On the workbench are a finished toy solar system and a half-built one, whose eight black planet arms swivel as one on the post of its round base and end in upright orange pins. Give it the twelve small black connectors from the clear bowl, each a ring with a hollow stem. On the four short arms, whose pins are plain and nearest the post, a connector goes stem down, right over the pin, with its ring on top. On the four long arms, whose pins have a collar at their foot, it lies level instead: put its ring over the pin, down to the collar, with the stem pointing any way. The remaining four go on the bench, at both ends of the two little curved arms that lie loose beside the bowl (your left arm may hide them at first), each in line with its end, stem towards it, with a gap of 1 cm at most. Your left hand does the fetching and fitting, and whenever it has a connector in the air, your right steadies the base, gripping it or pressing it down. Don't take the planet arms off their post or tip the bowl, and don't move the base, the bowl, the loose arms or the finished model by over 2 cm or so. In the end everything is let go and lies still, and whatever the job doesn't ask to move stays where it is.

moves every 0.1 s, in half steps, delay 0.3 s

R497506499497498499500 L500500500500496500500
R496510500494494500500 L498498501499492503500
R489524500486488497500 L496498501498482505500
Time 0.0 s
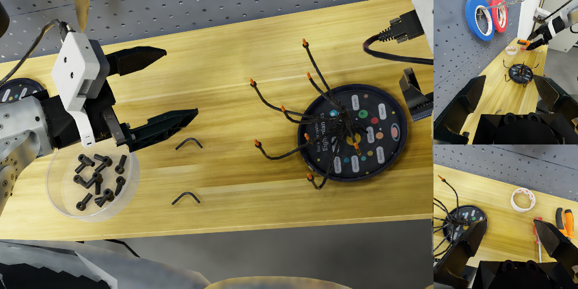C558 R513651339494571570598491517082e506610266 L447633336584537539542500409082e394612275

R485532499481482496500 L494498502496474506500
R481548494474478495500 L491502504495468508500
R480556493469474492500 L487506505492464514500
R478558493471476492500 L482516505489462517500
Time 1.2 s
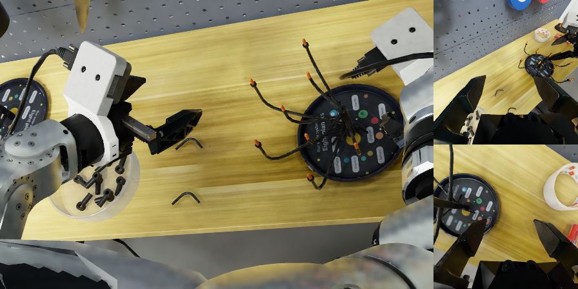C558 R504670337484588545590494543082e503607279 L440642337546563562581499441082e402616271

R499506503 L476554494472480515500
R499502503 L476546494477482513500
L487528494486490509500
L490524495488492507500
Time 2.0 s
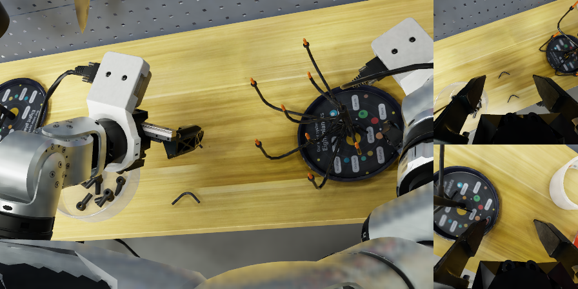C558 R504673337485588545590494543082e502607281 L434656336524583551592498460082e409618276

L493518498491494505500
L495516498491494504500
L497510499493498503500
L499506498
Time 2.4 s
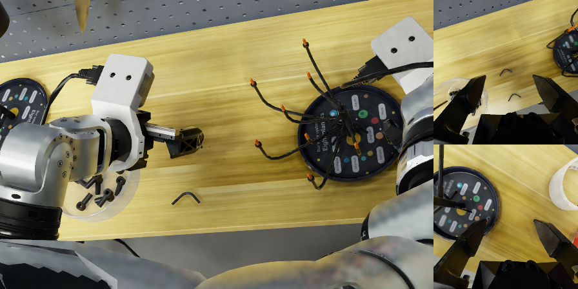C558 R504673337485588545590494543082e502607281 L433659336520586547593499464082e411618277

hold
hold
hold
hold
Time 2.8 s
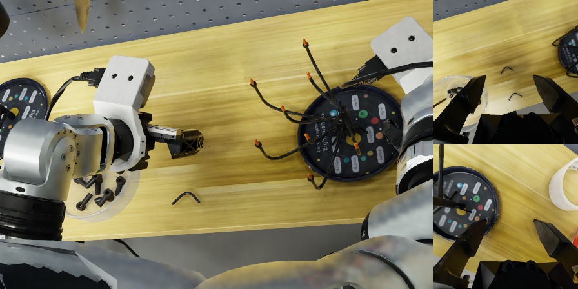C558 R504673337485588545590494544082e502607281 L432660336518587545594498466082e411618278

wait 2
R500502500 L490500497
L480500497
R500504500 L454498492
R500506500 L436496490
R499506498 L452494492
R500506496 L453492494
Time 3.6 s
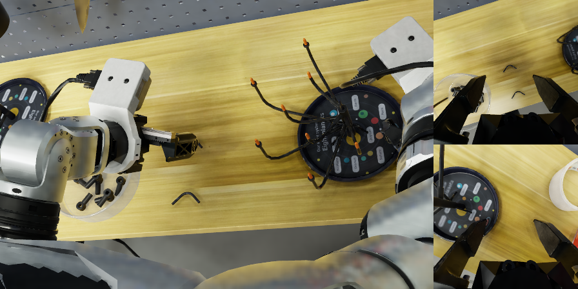C558 R504673337485588545590493544082e501607281 L428661335517588544594500465082e409617277

R500506496 L444492493
R502508495 L431492492
R502508493 L458492497
R502506493 L463492499
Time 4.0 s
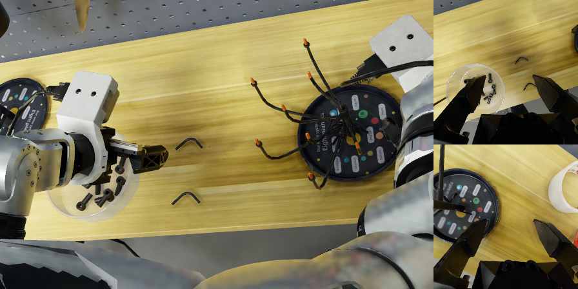C558 R504673338484588546590493544082e501606282 L417661333516588544594500465082e402616275

R502506493 L465494498
R502506493 L460496496
R502506493 L466496496
R502506493 L469496497
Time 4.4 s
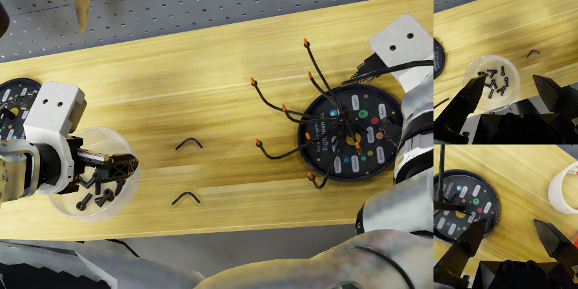C558 R504673338484587546589493544082e501606282 L410660332518588544593499464082e396614272

R502506493 L474496499
R502506493 L476498498
R502506493 L476498498
R502506493 L475498497
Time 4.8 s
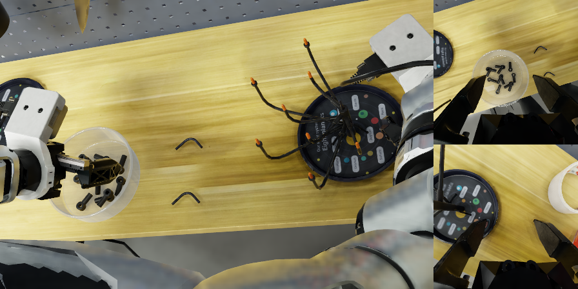C558 R504673338484587546589493544082e501606282 L406659331518588544593499464082e393613271

R502506493 L478496498
R502506493 L482496498
R502506493 L487496501
R502506493 L489498500
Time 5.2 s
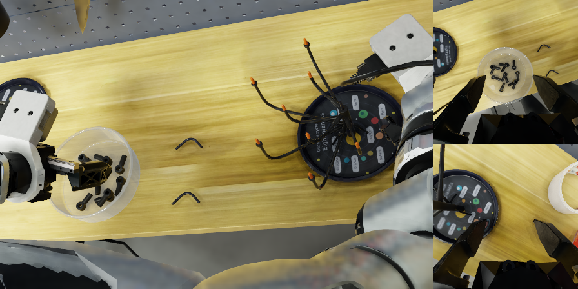C558 R504673338484587546589493544082e501606282 L403659331518588544593499464082e391612270

R502506493 L489498500
R502506493 L489498500
R502506493 L489498500
R501506491 L494500500
R502506493 L496500500
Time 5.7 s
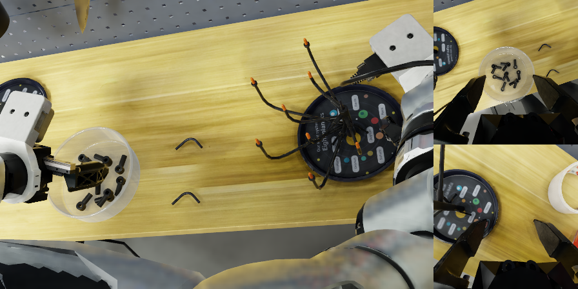C558 R504673338484587546589493544082e501606282 L402659331518588545593498464082e391611270

R502506493
R501506491
R502506493
R502506493
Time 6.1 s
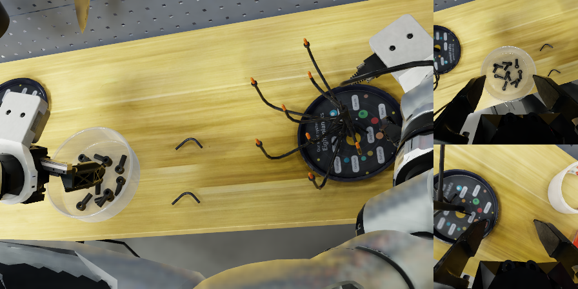C558 R504673338484587546590493544082e501606282 L401659331518588545594498465082e391611270

R502506493 L501500502499502503500
R502506493 L500500500497506503500
R502506493 L500500500491516505493
R502506493 L503504497485524506493
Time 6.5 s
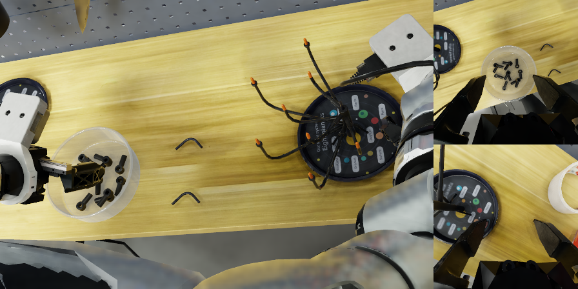C558 R504673338484587546590493544082e501606282 L401659331518587545594499465082e390611271

R502506493 L503504497479530508489
R502506493 L503508492474534510493
R502506493 L501508491475536514490
R502506493 L500510489475536514493
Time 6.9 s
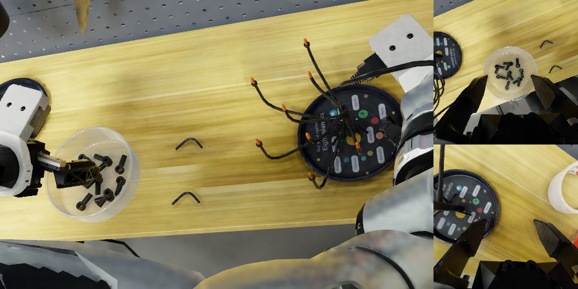C558 R504673338484587546590493544082e501606282 L401658332520591538589500454072e387608275

R501506491 L499510492477536517489
R502506493 L496508495479538517492
R502506493 L493508494479538519489
R501506491 L492508495482538520492
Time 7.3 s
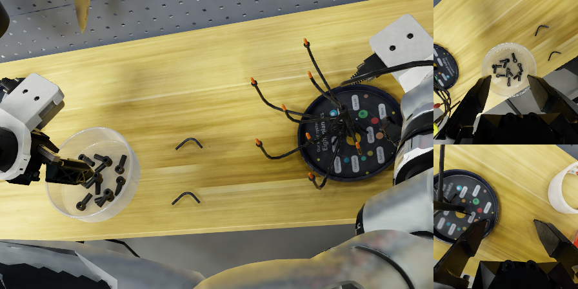C558 R504673338484587546590493544082e501606282 L402658331519596520576499435059e385603283

R502506493 L492508497484538521488
R502506493 L491506499487540522492
R501506491 L488504502489540521488
R502506493 L487504505491540521492
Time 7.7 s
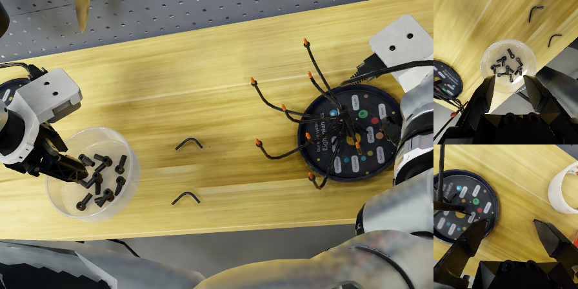C558 R504673338484587546590493544082e501606282 L402659331513599506559498419044e385599291

R502506493 L487504505493540520489
R502506493 L488502507493542520492
R502506493 L488500509494542519492
R502506493 L487500511498544518500
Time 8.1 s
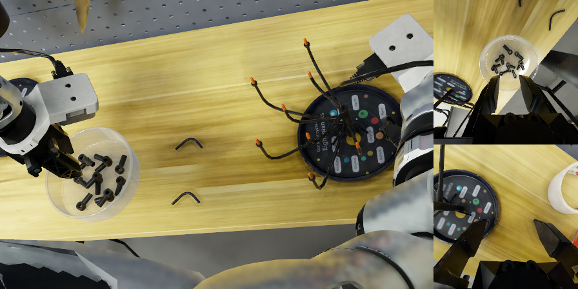C558 R504673338484587546590493544082e501606282 L401660331503600498537497407030e387596295

R502506493 L487500511500544517500
R502506493 L488500513501544515500
R501506491 L489498517501544515500
R501506491 L489498517502544512500
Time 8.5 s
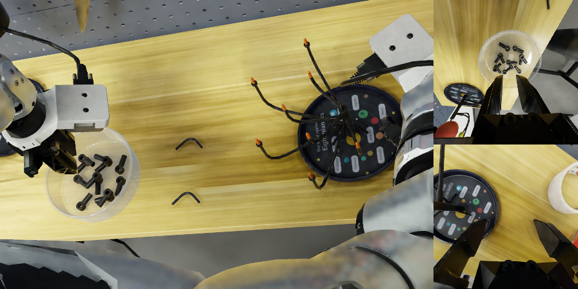C558 R504673338484587546590493544082e501606282 L400660332493600496511497401022e388595298

R502506493 L489498517502546510500
R502506493 L489498517503546507500
R501508491 L491498521505546507500
R502506493 L491498521504546505500
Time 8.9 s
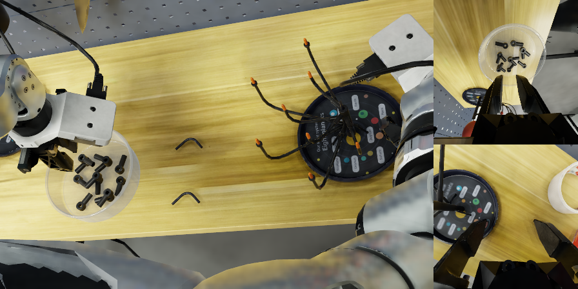C558 R504673338484587546590493544082e501606282 L399661333486599498485496401022e388594299

R502506493 L491498523504546505500
R501506491 L491500523503546503500
R502506493 L490500523503546503500
R502506493 L489500521503544501500
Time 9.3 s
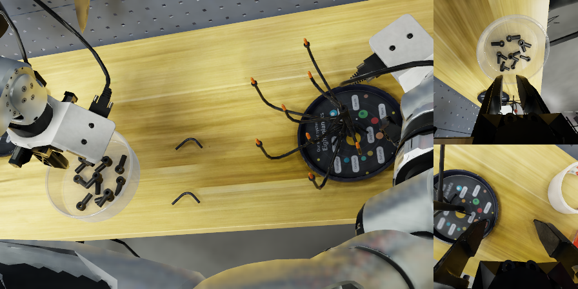C558 R504673338484587546589493544082e501606282 L398661335484599503458496409022e387592300

R501506491 L490502519503538501500
R501506491 L489504517503532501500
R502506493 L490506514504520500500
R502506493 L494506513504512499500
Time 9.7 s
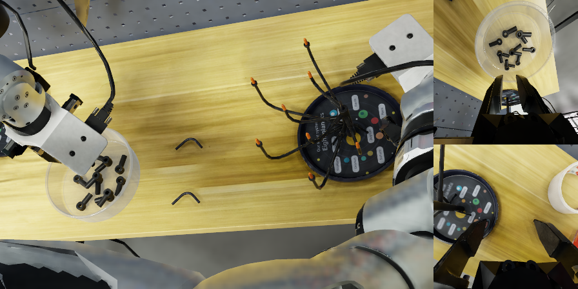C558 R504673338484587546590493544082e501606282 L397662338487599508435497424022e387591300

R501506491 L498506511504506499500
R502506493 L497504510
R502506493 L497500510
R501506491 L497498510
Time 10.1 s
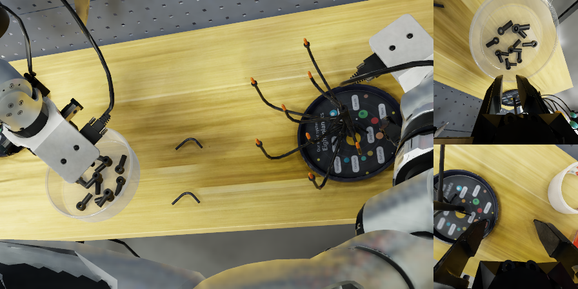C558 R504673338484587546590493544082e501606282 L397664338489599510428499431022e388591301

R501506491 L497496510
R502506493 L497496510
R502506493 L499496509
R501508491 L498496507
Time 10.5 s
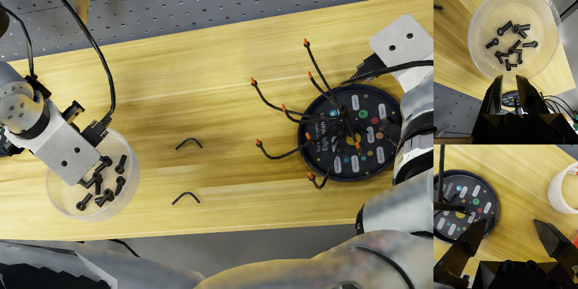C558 R504673338485587546590493544082e501606282 L397664338489599510427499431022e388591301

R501506491 L500498504
R501506491
R502506493
R502506493
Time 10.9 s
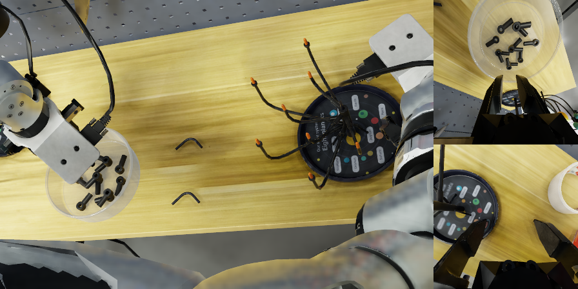C558 R504673338484587546590493544082e501606282 L396664339488599511427499431022e388591301

R501506491
R501506491
R502506493
R502506493
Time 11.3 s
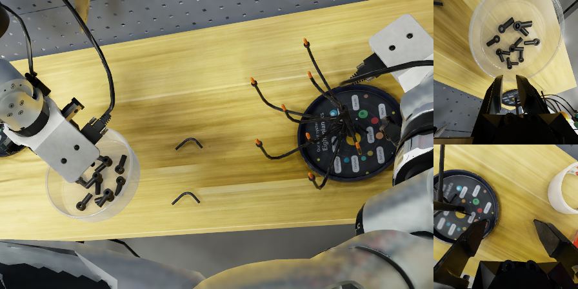C558 R504673338484587546590493544082e501606282 L396664339489599511427499431022e388591301

R501508491
R501506491
R502506493
R502506493 L498504501
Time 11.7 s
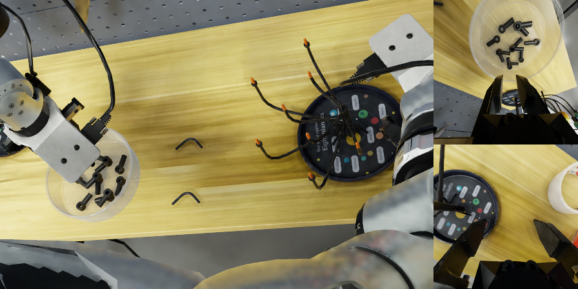C558 R504673338484587546590493544082e501606282 L397664339489599511427499431022e388591301

R501506491 L497510499
R501506491 L495520498
R501506491 L495530498
R501506491 L492532495
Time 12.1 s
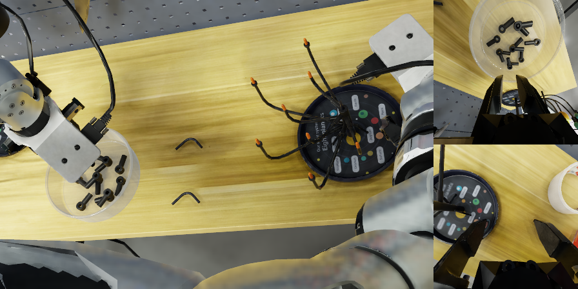C558 R504673338484587546590493544082e501606282 L396664340488599512428500431022e389592301

R501506491 L490530495
R501506491 L492522495
R502506493 L494516496
R502506493 L496510495
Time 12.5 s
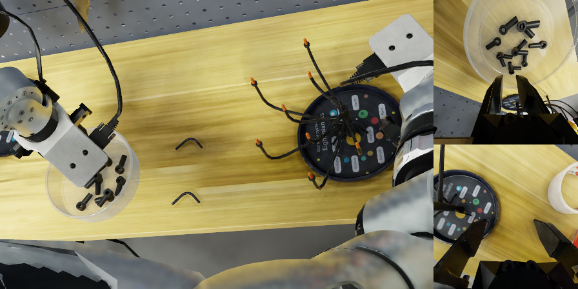C558 R504673338485587546590493544082e501606282 L396669340489599512428501431022e392594302

R501508491 L498508494
R502506493 L499504496
R502506493 L499504496
R501506491 L497502497
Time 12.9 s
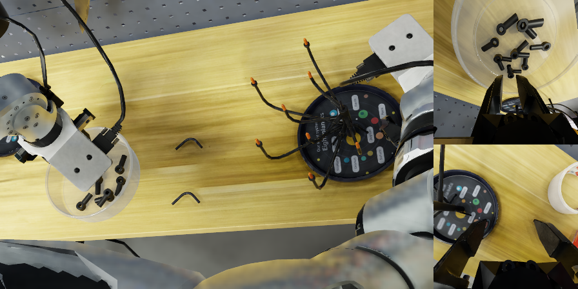C558 R504673338484587546590493544082e501606282 L396671340489599512427500431022e393596302

R502506493 L499502496
R502506493 L499502496500502500484
R501506491 L499502496500500500484
R501506491 L499502496500500500493
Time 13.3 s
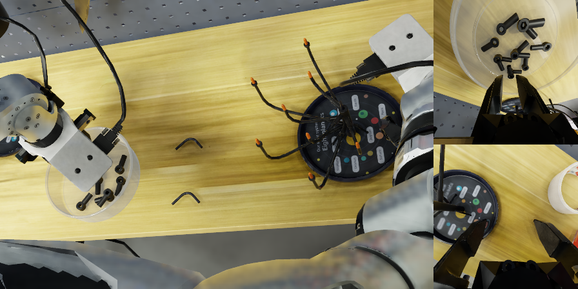C558 R504673338484587546590493544082e501606282 L396671340488599512428500431022e393596302

R502506493
R502506493
R501506491
R501506491 L497498499500500500504
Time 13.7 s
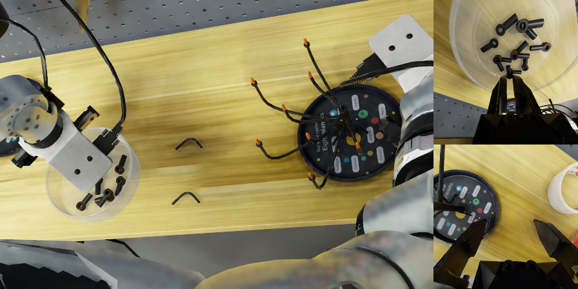C558 R504673338485587546590493544082e501606282 L396671340489599512427500431009e393596302

R502506493 L497494499
R502506493 L499484498
R501506491 L503472501
R502506493 L508464503
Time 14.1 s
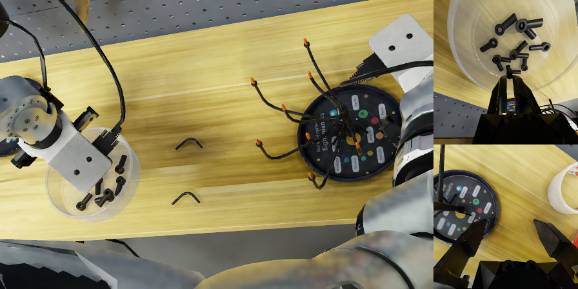C558 R504673338485587546590493544082e501606282 L396671339488599512427500431009e393595302

R502506493 L512460504
R501506491 L512466504
R503506492 L510474505
R502506493 L510486505
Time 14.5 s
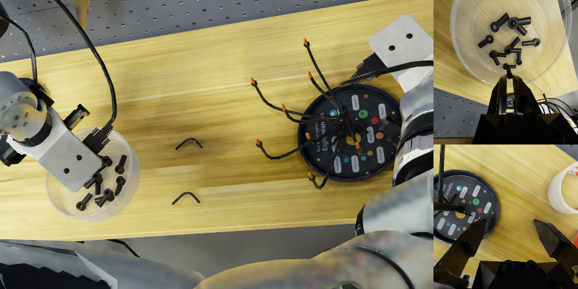C558 R504673338484587546590493544082e501606282 L395666339487598512427499432009e389593301

R501506491 L507492506
R503506490 L507494508
R502506493 L505496507
R502506493 L505496507
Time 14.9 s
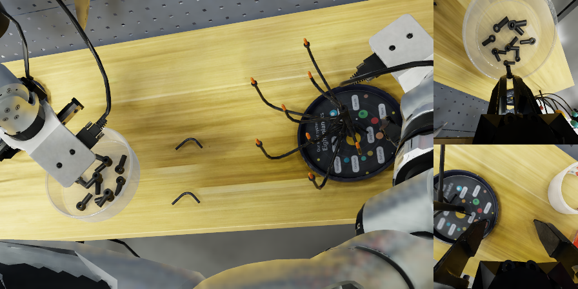C558 R504673338484587546589493544082e501606282 L395663338488599512427499432010e387591300

R503506490 L505496507
R502506493 L505496507
R502506493 L504496505
R503506490 L503498503
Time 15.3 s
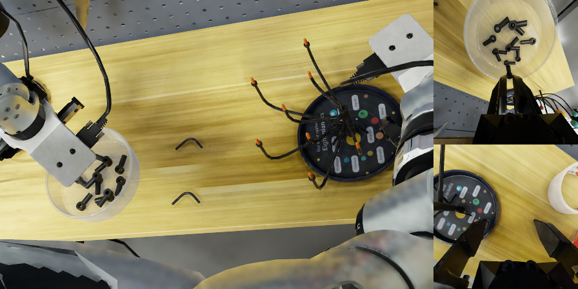C558 R504673338484587546590493544082e501606282 L395663339488599512427499432010e387591300

R501506491
R502506493
R503506492
R503506492
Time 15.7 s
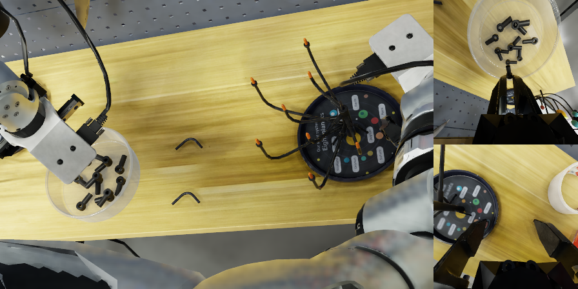C558 R504673338484587546590493544082e501606282 L396663339488599512427500431009e387591300

R502506493
R502506493
R502506493 L512498498
R502506493 L524496495
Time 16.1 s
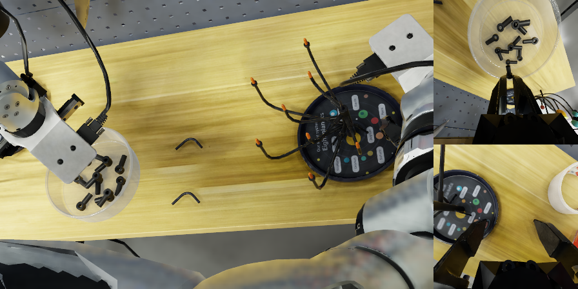C558 R504673338484587546590493544082e501606282 L396663339488599512427500431009e387591301

R502506493 L550492490500502500500
R502506493 L568490483
R502506493 L558492484
R502506493 L558490484500502500500
R502506493 L563488485499504503500
